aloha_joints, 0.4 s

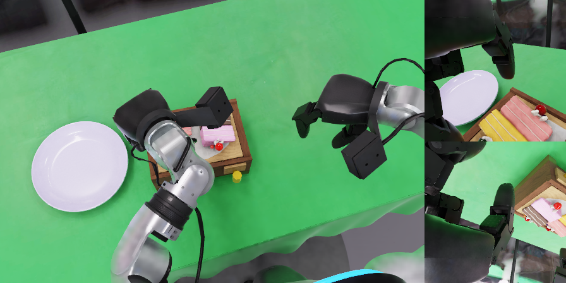R joints -36 -82 44 13 -4 -43 9, 262 -210 176, -1 12 -99, 59 80 9, 44, tips 13 53 133, 12 106 128, -32 41 64. L joints -51 10 -45 17 73 72 -45, 376 46 155, 6 -2 -100, -99 -10 -6, 82, tips -3 -36 123, -3 -134 133, -39 -44 57. Camera 72 59 771, 38 -13 -92, -34 -94 0
[-0.895, 0.169, -0.788, 0.298, 1.278, 1.252, -0.786, 0.87, -0.003, -0.036, 0.123, -0.003, -0.134, 0.133, -0.039, -0.044, 0.057, -0.633, -1.427, 0.766, 0.220, -0.078, -0.755, 0.162, 0.46, 0.013, 0.053, 0.133, 0.012, 0.106, 0.128, -0.032, 0.041, 0.064]

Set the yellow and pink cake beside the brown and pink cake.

[-0.670, 0.518, -0.658, -0.230, 1.168, 1.115, -0.869, 0.85, -0.003, -0.036, 0.123, -0.003, -0.133, 0.133, -0.039, -0.044, 0.057, -0.633, -1.427, 0.766, 0.220, -0.078, -0.755, 0.162, 0.52, 0.013, 0.054, 0.133, 0.012, 0.106, 0.128, -0.032, 0.041, 0.064]
